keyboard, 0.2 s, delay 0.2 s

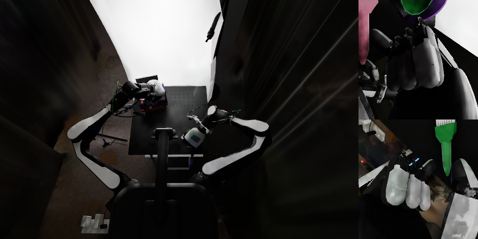R 68 1116 445, 11 99 -6, 69 -3 72, 27, tips 36 98 70, 38 45 75, 23 74 6, 39 72 -7, 54 70 -19. L -161 957 604, 9 91 -41, 68 25 69, 13, tips 36 -94 73, 35 -54 74, 19 -74 13, 34 -73 -1, 48 -73 -14. Camera 1163, -1 89 46, 100 1 0

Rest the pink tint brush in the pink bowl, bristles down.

R> z7 L> a12 w15 e2 l8 x13
